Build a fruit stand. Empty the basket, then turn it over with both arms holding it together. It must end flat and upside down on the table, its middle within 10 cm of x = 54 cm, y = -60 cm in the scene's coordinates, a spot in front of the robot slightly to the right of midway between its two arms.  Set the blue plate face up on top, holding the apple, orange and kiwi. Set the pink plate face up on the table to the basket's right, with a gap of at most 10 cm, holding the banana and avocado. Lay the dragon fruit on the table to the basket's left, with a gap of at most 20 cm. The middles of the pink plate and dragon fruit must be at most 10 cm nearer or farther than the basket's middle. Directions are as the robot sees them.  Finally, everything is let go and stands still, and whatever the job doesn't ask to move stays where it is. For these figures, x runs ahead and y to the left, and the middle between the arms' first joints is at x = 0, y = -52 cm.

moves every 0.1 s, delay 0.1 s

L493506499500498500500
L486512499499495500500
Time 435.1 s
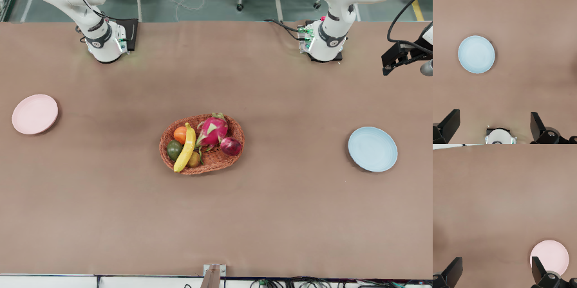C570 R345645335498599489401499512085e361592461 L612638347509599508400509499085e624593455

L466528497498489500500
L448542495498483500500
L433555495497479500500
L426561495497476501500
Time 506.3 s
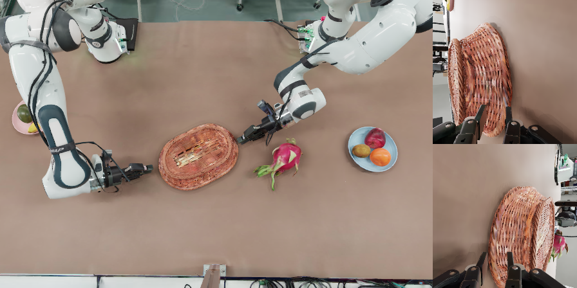C570 R429749316583547529545412515025e368645393 L520751345417545468541589518025e624623402

R477407488497499499500 L529401523498504499500
R457418501487497499500 L546403524491509492500
R438437515478495499500 L563413525484513486500
R419471531469491500500 L585440524475520480500
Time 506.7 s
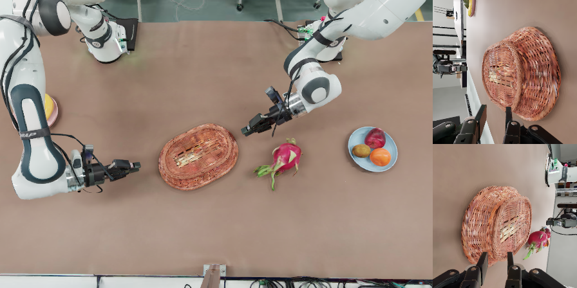C570 R421723314582551526545414525025e364632400 L524721344415542469541591508025e625607421

R409496541463489500500 L602464522468525475500
R406513545461488501500 L611487521465529473500
R408519547461487502500 L611498518463531473500
R411519547462485503500 L607504515462534474500
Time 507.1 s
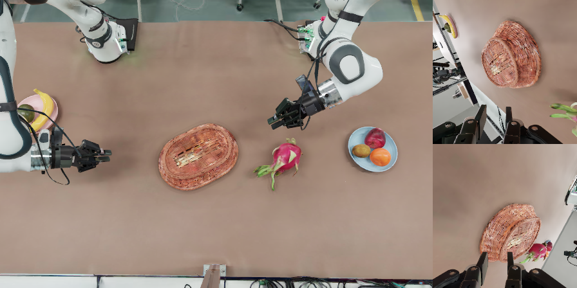C570 R393723325578561515542431559025e358616412 L552709344418551474557573464025e620595445

R412516545462484505500 L603506513462536475500
R413513543463484506500 L599509512463537477500
R413511542463484507500 L598510511464538478500
R414510543465483508500 L596512510465540479500
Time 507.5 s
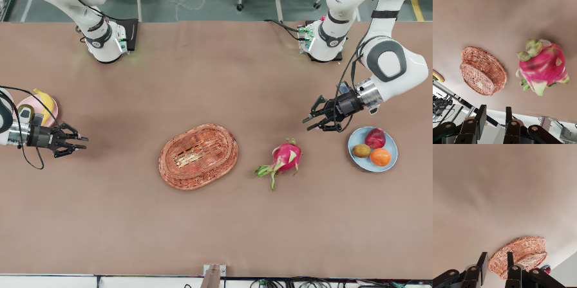C570 R366729340573569503533461586025e353607424 L581710343423561479550535421025e622594450

R413510544466483510500 L594513507465541480500
R414510544467482511500 L592518504466542482500
R414509545468482512500 L591524502467543483500
R415509546469481513500 L591531501469545485500
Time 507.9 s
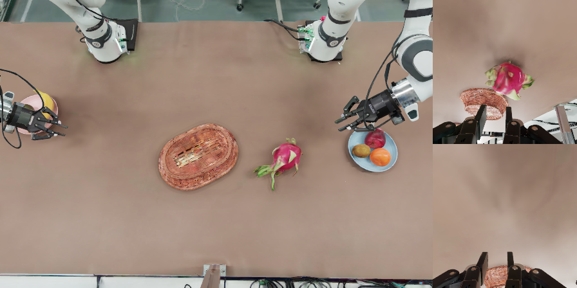C570 R341734355566575492519494598025e348602433 L610712343431571483516492402025e629594447

R415509547470481514500 L591536500470546486500
R416508549471481515500 L592540499471547488500
R416508551471480516500 L592542498472548489500
R417508552472480518500 L591545499473549490500
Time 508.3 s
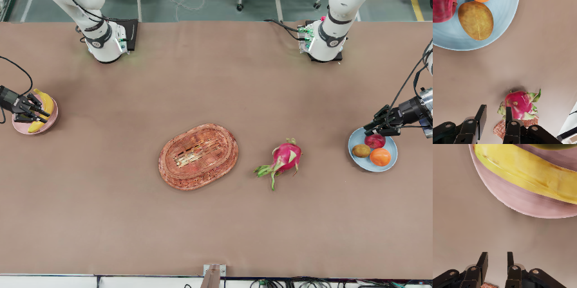C570 R319738370558579482501521598025e344600440 L634719341437577487474464410025e640598440

R417508554473479519500 L591547499473549490500
R417508555474479520500 L590549499474549491500
R417508555474478521500 L590550500475549491500
R416509556474478523500 L590550500476550492500
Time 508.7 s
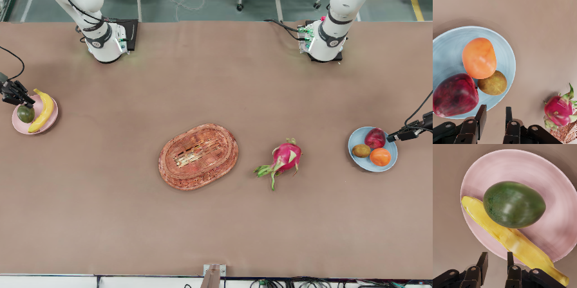C570 R297742389548583472476544586025e339599445 L661731338443582492432448447025e656607431

R415512556475478525500 L590551500477550493500
R436511536482485518500 L563538502485536496500
R457510516489492511500 L538525505493522499500
R474509499495497506500 L516514508499512500500
